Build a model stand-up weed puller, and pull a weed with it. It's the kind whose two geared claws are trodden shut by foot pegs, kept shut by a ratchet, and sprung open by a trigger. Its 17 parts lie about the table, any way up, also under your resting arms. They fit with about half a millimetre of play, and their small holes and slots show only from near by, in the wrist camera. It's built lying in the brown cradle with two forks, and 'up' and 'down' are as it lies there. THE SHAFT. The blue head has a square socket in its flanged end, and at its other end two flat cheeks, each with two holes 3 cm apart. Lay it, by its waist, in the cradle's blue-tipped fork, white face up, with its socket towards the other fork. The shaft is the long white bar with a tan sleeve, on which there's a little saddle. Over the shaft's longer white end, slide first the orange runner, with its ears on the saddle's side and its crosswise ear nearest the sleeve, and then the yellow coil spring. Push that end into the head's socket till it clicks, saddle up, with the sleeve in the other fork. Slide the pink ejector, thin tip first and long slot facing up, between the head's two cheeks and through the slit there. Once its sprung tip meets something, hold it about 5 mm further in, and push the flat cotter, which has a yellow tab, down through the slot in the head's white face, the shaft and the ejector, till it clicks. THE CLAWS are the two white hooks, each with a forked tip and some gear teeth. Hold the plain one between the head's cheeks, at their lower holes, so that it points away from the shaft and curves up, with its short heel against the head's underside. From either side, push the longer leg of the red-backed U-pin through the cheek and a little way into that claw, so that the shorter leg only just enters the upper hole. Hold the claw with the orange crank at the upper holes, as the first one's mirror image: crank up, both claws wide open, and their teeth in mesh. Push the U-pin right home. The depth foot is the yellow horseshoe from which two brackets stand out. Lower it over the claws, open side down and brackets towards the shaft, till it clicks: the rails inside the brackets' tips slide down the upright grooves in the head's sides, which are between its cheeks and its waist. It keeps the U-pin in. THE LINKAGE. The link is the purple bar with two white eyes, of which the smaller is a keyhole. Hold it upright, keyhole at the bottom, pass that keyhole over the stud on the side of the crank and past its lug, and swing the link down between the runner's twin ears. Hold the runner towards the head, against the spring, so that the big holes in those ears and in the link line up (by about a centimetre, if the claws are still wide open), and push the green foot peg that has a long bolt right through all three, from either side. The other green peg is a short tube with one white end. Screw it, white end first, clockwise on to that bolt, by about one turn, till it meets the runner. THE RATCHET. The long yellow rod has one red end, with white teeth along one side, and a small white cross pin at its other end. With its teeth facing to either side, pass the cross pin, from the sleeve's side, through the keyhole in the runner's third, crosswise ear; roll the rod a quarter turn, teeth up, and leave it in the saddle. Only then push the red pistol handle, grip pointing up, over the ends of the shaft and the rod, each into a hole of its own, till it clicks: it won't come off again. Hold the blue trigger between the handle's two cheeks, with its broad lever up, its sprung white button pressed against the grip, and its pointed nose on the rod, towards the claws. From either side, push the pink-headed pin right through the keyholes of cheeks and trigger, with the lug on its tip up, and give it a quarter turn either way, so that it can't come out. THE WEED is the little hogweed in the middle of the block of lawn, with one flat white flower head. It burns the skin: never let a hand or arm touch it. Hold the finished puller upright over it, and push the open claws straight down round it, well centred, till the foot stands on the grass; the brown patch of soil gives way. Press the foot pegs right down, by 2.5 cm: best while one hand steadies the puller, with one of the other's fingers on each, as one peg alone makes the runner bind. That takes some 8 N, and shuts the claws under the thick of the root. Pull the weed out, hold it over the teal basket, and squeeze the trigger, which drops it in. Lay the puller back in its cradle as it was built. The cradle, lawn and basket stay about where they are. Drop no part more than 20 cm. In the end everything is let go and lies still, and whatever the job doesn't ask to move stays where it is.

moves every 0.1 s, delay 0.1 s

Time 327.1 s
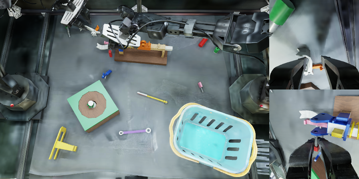C572 R471696360453588509588547495004 L439719398537593491454509412030

L502504492
L501504492
L501504492
L501504492
L502503493
L501503493
L501502494
L501502494
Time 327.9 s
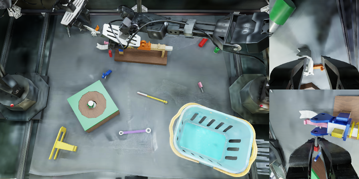C572 R471696360453588509588547495004 L439720397537593490454509412030

L501502494
L501502494
L502502495
L502502495
L502502495
L502499494
L503497493
L503497494
L502498496
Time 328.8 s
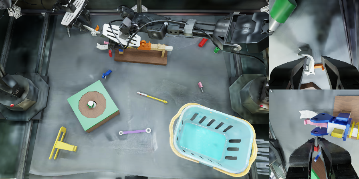C572 R471696360453588509588547495004 L439720396537592490453509412030

L501497498500500500471
L501497499500499500471
L500497499500499500484
L500497500
